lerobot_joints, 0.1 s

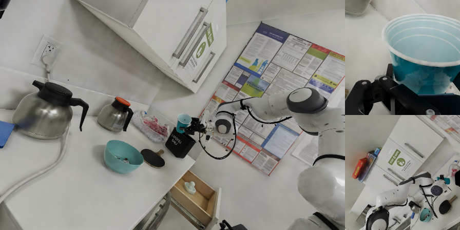R joints -38 35 20 -100 93 148 8, 765 -191 234, 82 37 -44, 57 -55 61, 78. Camera 48 656 384, 70 -70 -12, -55 -64 53
{"j1.pos": -38.1, "j2.pos": 34.7, "j3.pos": 20.0, "j4.pos": -99.8, "j5.pos": 92.6, "j6.pos": 147.5, "j7.pos": 8.0, "grip.pos": 89}

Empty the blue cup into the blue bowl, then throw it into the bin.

{"j1.pos": -36.8, "j2.pos": 38.4, "j3.pos": 16.2, "j4.pos": -91.8, "j5.pos": 80.5, "j6.pos": 146.8, "j7.pos": 30.8, "grip.pos": 88}
